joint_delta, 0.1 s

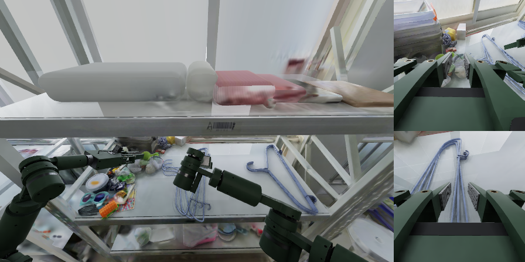R joints 155 -123 28 50 10 -97 -105, 617 -35 52, 58 -11 -81, -19 -98 0, 36. L joints -107 -72 117 -138 -19 87 -15, 600 290 152, 72 -41 -57, -49 -87 0, 26. Torso joints 246. Base. Camera 107 0 622, 83 0 -55, 0 -100 0

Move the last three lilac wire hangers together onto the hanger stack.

R486504492501495510504503 L500500500500500500500501 B500500500
